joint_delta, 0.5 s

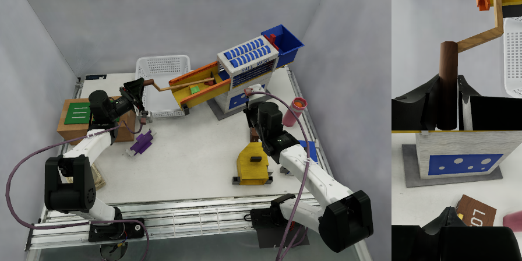R joints 18 64 44 0 13 -10, 361 -232 210, 94 7 -33, 16 -96 25, 0. L joints -3 91 55 36 49 94, 465 175 277, 62 -79 -1, 4 4 -100, 20. Camera -141 10 932, 51 -3 -86, -7 -100 -1

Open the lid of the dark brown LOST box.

R611658527438737452500 L500502500472504506480
